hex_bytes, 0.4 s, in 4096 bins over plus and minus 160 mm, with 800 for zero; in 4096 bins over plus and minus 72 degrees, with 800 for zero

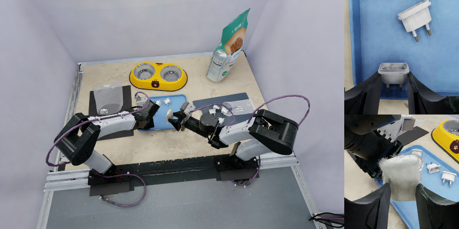R -18 746 403, -86 2 51, 51 -1 86, 34. L -153 864 425, -8 83 55, 99 -1 16, 33. Camera 889, -2 87 49, 100 2 0

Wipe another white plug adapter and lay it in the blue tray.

8078007FF800803800FFF7EB7FB81A8067FB800FFF
